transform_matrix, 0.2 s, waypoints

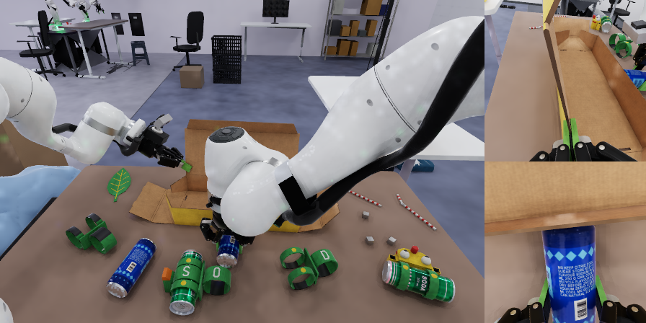R 365 38 21, 8 -1 -100, -9 -100 0, 54. L 623 193 96, -21 -87 -45, -96 9 27, 4. Camera -113 2 595, 84 1 -54, 2 -100 1
right matrix: 0.993 -0.089 0.083 0.365 -0.089 -0.996 -0.010 0.038 0.084 0.002 -0.996 0.021; gripper: 0.054
left matrix: 0.192 -0.959 -0.208 0.623 -0.489 0.090 -0.867 0.193 0.851 0.268 -0.452 0.096; gripper: 0.004

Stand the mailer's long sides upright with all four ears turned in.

right matrix: 0.993 -0.089 0.083 0.365 -0.089 -0.996 -0.010 0.038 0.084 0.002 -0.996 0.022; gripper: 0.066
left matrix: 0.192 -0.959 -0.206 0.623 -0.489 0.089 -0.868 0.193 0.851 0.268 -0.452 0.096; gripper: 0.000
